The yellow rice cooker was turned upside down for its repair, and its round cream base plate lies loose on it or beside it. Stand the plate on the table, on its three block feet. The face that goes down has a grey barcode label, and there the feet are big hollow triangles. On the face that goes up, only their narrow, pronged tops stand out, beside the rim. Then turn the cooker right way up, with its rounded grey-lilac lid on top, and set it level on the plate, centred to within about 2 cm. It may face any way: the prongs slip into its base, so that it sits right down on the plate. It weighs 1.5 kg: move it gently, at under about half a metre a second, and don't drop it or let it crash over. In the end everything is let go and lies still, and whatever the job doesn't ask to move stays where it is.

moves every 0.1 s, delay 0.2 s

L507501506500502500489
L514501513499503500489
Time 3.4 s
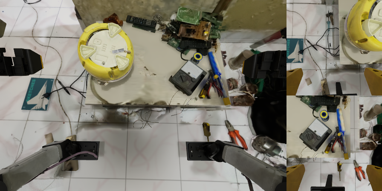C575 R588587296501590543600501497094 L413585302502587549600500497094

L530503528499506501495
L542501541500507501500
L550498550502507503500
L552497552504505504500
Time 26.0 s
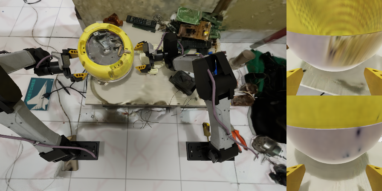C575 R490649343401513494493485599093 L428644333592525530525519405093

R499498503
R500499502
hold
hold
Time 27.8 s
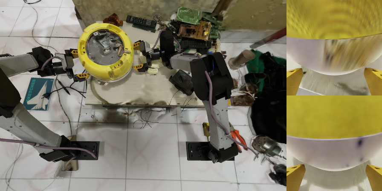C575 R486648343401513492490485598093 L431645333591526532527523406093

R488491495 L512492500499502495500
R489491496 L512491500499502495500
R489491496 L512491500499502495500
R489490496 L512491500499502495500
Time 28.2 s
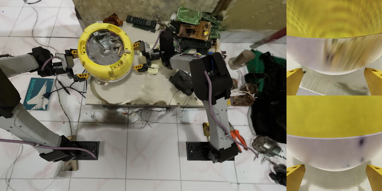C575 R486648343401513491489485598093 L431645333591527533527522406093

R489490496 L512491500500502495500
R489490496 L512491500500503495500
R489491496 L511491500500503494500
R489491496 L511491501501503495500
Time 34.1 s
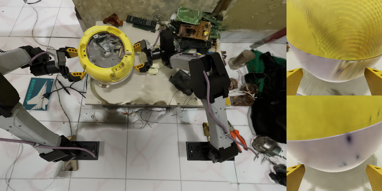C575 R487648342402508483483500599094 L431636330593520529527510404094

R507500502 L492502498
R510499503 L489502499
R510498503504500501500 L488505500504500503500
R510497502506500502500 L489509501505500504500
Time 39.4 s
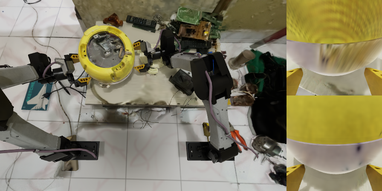C575 R487646342402510485483483597094 L432644327589526539534520408094

R450478456506483505500 L534478495505512489500
R450478456506483505500 L534478495505512489500
R450478456506483505500 L534478495505512489500
R450478456506483505500 L535478495505512489500
R450478456506483505500 L534478495505512489500
R450478456506483505500 L534478495505512489500
R450478456506483505500 L534478495505512489500
R450478456506483505500 L534478495505512489500
R450478456506483505500 L534478495505512489500
R450474456507482506500 L535474496506512488500
R451474456507482506500 L535474495506512488500
R451474456507482506500 L534474495506512488500
R451474456507482505500 L533474495505513488500
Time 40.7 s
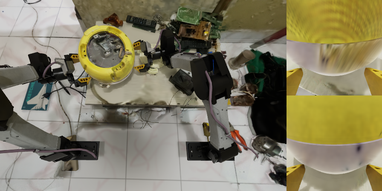C575 R487646342402510485483483597094 L433644327589526539534520408094

R451474456507482505500 L533474495505513488500
R452470455508481506500 L533471496509513487500
R451470455508482506500 L534472497511513487500
R451470455508482506500 L535473496510513487500
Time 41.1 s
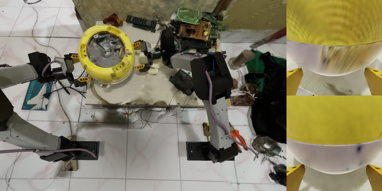C575 R487646342402510485483483597094 L433643327589527538534517408094

R451470455508482506500 L535473496510513487500
R451471455508482506500 L534473495510513487500
R452471455508482506500 L533473495509513487500
R451471455508482506500 L533473495509513487500
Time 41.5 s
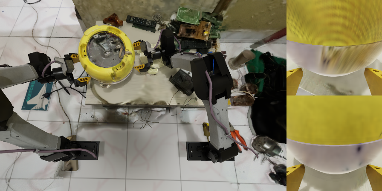C575 R487646342402510485483483597094 L433643327589526538534518408094

R451471455508482506500 L532473496510513488500
R451471455508482506500 L533473496510513488500
R451471455508482506500 L533473497510512488500
R451471455508482506500 L534473497511512488500
R451470455508482506500 L534474495509513487500
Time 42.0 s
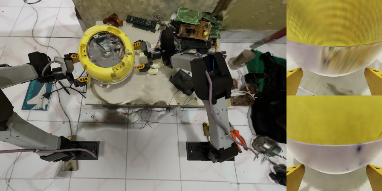C575 R487646342402510485483483597094 L433643327589526538534518408094

R450471455508481506500 L532475495506512488500
R450471454508481506500 L530475496506512488500
R500500500500500500500 L500500500500500500500
L500500500500500500500
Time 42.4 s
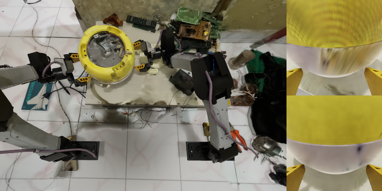C575 R487646342402510485483483597094 L433642327589524538534520408094

R496499497 L503500499
R496499497 L503499499
R496499497 L503499499
R493499493501498501500 L506499498501502500500
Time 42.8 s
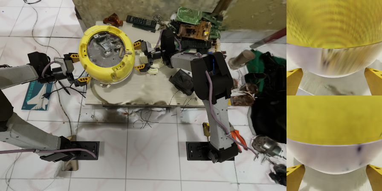C575 R487646342402510485483483597094 L433642327589525538534520408094

R491499490502498502500 L510499497502503500500
R487497486502496502500 L512497497502504499500
R484496483500494501500 L515496496502505498500
R480493479500492501500 L518493495502506496500
R476490475501491502500 L521491495503507495500
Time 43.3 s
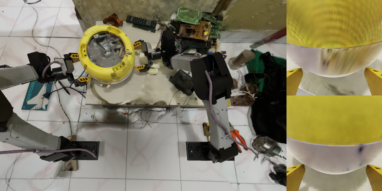C575 R487646342401509486484480597094 L433642327589525539534520408094

R472487471502489503500 L523488494503508494500
R468485466502487503500 L526486493504509493500
R465482463503485503500 L529483493504510491500
R462479459504484504500 L531480492505511490500
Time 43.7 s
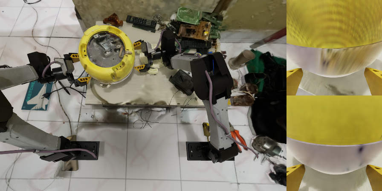C575 R487646342401509486484480597094 L433642327589525539534521408094

R459475456505482505500 L533477492506512489500
R457472453505481506500 L535474491506513488500
R457469453506480506500 L535471491507513487500
R457466453507480507500 L535468492509513486500
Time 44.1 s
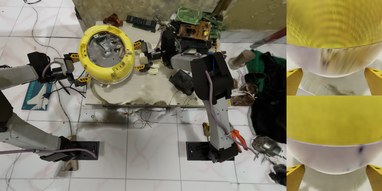C575 R487646342401509486485480597094 L433642327589525539534521408094

R457463453508479507500 L535466492509514485500
R457461453509479507500 L536464491509514484500
R457458453510479508500 L535461493510514484500
R457456452510478509500 L536459492510515483500
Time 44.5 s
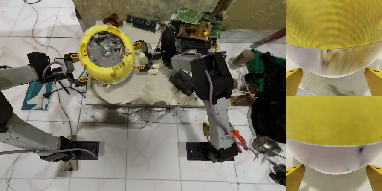C575 R487646342401509486485480597094 L433642327589525539534521408094

R457454453510478508500 L535458493508515483500
R456453455510478508500 L535457494508515484500
R456450455511478508500 L535454495510514485500
R456448455511479509500 L534453495513514487500
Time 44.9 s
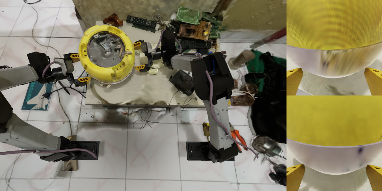C575 R487645341401509486484482597094 L433641327589524538534519408094

R457447451511479509500 L535452491513514487500
R458446448511480509500 L534450489514514487500
R500500500500500500500 L500500500500500500500
R500500500500500500500 L500500500500500500500
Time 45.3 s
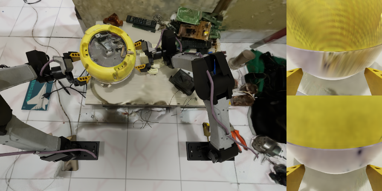C575 R489646342401509486484482597094 L436636326590523537532521408094

R497499499 L503499500
R497498500 L506496498501503496500
R497499500 L507493498502504495500
R498499501 L507493499502504495500
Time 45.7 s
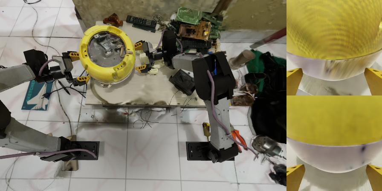C575 R488645341402509485484484597094 L434638326588527539534520408094

R498499501 L508492500504504495500
R498499501 L508492500504504495500
R498499501 L508492500504504495500
R498499501 L508492500503504495500
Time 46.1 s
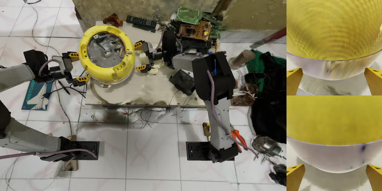C575 R488645341402509485483483597094 L433638326588528538534519408094

L508492500504504495500
L507492500504504495500
L507492500504504495500
L507492501503503495500
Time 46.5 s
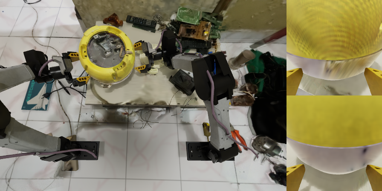C575 R488645340402509484483482597094 L434638326588528538534519408094

L507493501503503495500
L508493500502503495500
L508493500502503495500
L507493500502503495500
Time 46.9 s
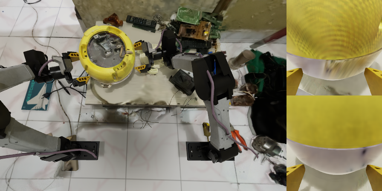C575 R488645341402509485483482597094 L434638326588527538534520408094

L508493500502503495500
L508493500502503495500
R502502501 L506493500502503495500
R503502501 L505493499502503495500
R505502502 L503493499503503495500
R507502502 L501493499503503495500
R509502502 L498494500504503495500
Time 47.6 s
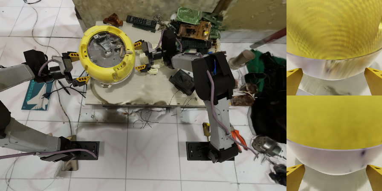C575 R488644341402509485483481597094 L434638326588528538534519408094

R510502502 L496494501505503496500
R510500502 L497494502507502496500
R510499503 L497495502508501496500
R509497504499499501500 L496498501506499496500
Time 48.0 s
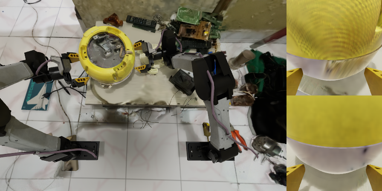C575 R488645341402509484483481597094 L433637324590525536532518407094

R508496504 L495501499505498495500
R508495504498498502500 L495504496502497495500
R509498503497497502500 L495505494500496494500
R508499503497497502500 L495504493499495493500
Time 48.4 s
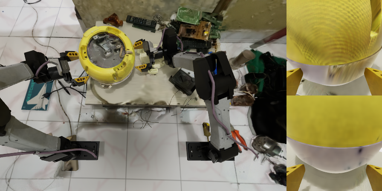C575 R489643341402508483482479596094 L434635325591517537532527409094

R508502502496497502500 L495503492497495493500
R507505501495497501500 L496501491494495492500
R507508501493498501500 L496500492493495491500
R507510502493498500500 L497500492491495489500
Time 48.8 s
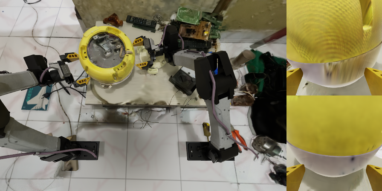C575 R489639342402505480480475595094 L434636324591510540534536413094

R507512502490498499500 L497500492488495488500
R507512502491498499500 L497505492481494486500
R506511502492498500500 L496513495474494484500
R506511502492498500500 L494517498470493483500
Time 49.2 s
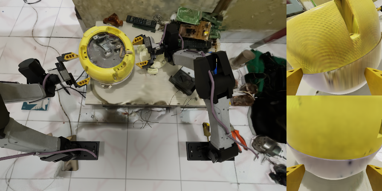C575 R489638343403503478478476594094 L435631322592500540533555423094

R507513502490499499500 L493515501471493484500
R507514501489499498500 L493511502478493488500
R507514502490500497500 L493508504487494492500
R507514502492501497500 L493508504491494494500
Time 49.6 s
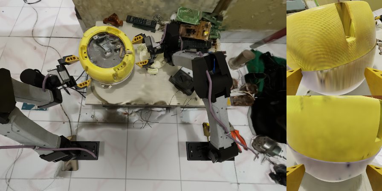C575 R489637343403501476476474594094 L436633320591499541539536415094

R507513503495501498500 L493508504494494495500
R505509502 L493508505495494495500
R503509501 L493506505496494496500
R501506499 L494503505498495497500
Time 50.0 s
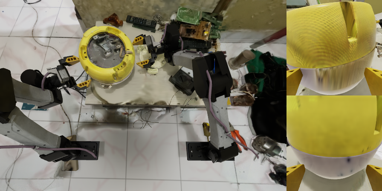C575 R491639343403501476477480595094 L435634320591499542540530414094

R500503499 L495501504500496498500
L496500503501497499500
L497499502502497499500
L497499502
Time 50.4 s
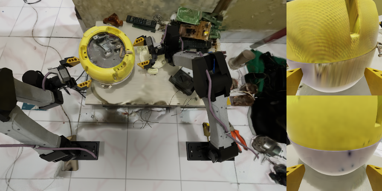C575 R491640343403501476476481595094 L435635321590499544542527413094

L498499501
L498499501
hold
hold
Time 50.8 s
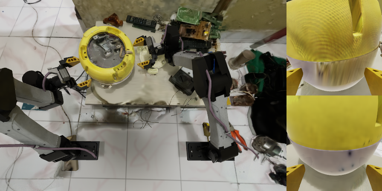C575 R491641343403502476476481595094 L435635321589499545544527414094

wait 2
R497499499 L499500500501499502500
R494499498499499500500 L500502500501498503500
R490498496 L501498500505497505500
R488498496 L502496501508497506500
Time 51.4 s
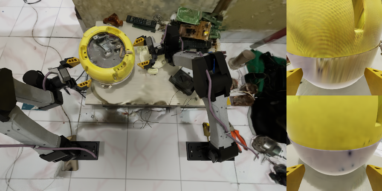C575 R491641343403501476476482595094 L434638321589501546545522413094

R487499496 L505497502505498504500
R486500495 L507498502503500502500
R486501496498499500500 L507497501
R488501496 L509497500
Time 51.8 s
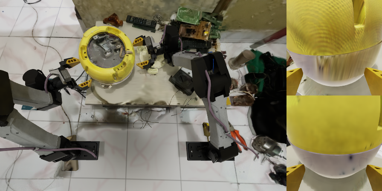C575 R489640342403501475475481595094 L434638322586502550548529417094

R487501495498499500500 L511498498499503500500
R486499493499498500500 L511498498499504500500
R482497489499497500500 L512496497499504500500
R478495486500496500500 L512494497501505500500
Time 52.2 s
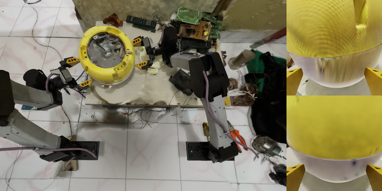C575 R488640342403500474474481595094 L435638322587502550547530417094

R475493482501494501500 L513493497502505500500
R471491479502493501500 L515493497501506500500
R470491478502493501500 L516495498499505500500
R467490475502492501500 L517495498499506499500
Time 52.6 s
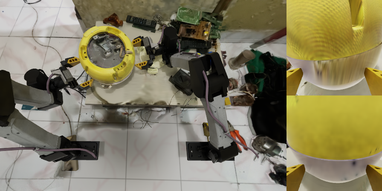C575 R488639342403500474475481595094 L436637322587502549546533417094

R465489473503491501500 L518494498500506500500
R462487471503490501500 L520495497500507500500
R461486468504489502500 L520495497500507500500
R459485465504488502500 L521494496500508500500
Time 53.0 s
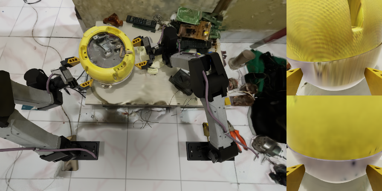C575 R488639342403501474475482595094 L436637322587502549546533417094

R459485464504488502500 L522494496500508499500
R459485464505488502500 L522494496501508499500
R459486464504488502500 L522495497500508499500
R459485463504487502500 L522496497498508499500
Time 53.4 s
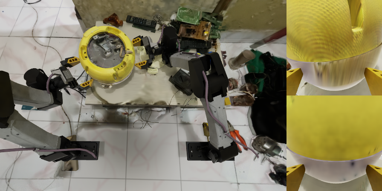C575 R487639342403501475475482595094 L436636322587502549546534418094

R459485463504487502500 L522496497499508499500
R459485463504487502500 L522496497499508499500
R459485463504487502500 L522496497499508499500
R459485463504487502500 L522496497499508499500
R459485463504487502500 L522496497499508499500
R459485463504487502500 L522496497499508499500
R459485463504487502500 L522496497499508499500
R459485463504487502500 L522496497499508499500
R459485463504487502500 L522496497499508499500
R458483462505487503500 L523495497499509499500
R457480461506486503500 L523494497500509500500
R456478460506486503500 L524493497501510500500
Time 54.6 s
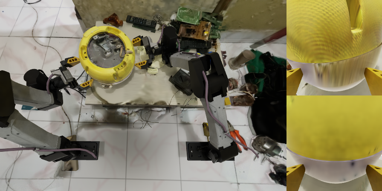C575 R487639342403500475475482595094 L436636322587501549546534418094

R455475459508485503500 L524492497502510500500
R455472459508485504500 L524491497502510500500
R455470459510486504500 L524490497503511500500
R455468459510486505500 L524489497503511501500
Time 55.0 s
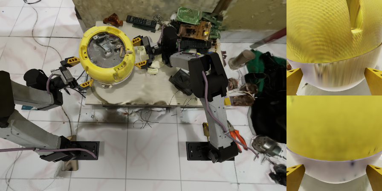C575 R487639342403500474475482595094 L436636322587502549546534418094

R455466459510485505500 L524489497503511501500
R455465459509485504500 L524487497504511501500
R455466460509485504500 L525487497504511500500
R455464460509486504500 L525485498504511500500
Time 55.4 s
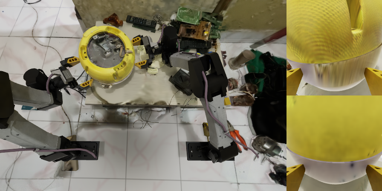C575 R487639343403500474475480595094 L436636322587502549546533418094

R454462460508486504500 L525484498504511500500
R454460458508486504500 L524484496503511500500
R454458457508487504500 L524482494503511501500
R455458453508488505500 L525481490503512501500
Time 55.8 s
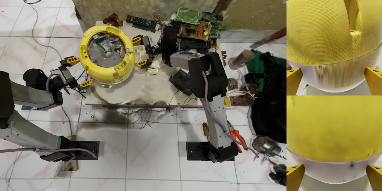C575 R487639343403500474475481595094 L436635322587501549545535418094

R457457449509488505500 L525480487505513501500
R459458445507488504500 L527481481506514501500
R461459440507488504500 L527482476505514500500
R464459436507487504500 L529483471504514500500
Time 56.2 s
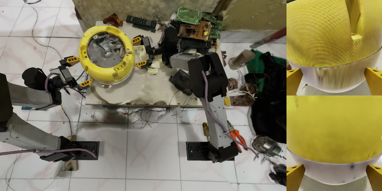C575 R488638341403499477478479595094 L436634321587502549546533418094

R466460434507486504500 L529487468502515499500
R468462434507485503500 L530489468502516500500
R471465435507484503500 L531492467503517500500
R471468438507483503500 L532492469502518500500
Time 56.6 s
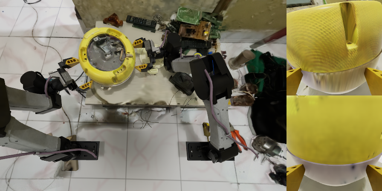C575 R489636337402498482483478596094 L437632318586502551547536419094

R472471440507482503500 L532494471501519499500
R471473443505482502500 L532495473500518499500
R471473445504481501500 L531496474499519498500
R470474447504481501500 L531496475498518498500
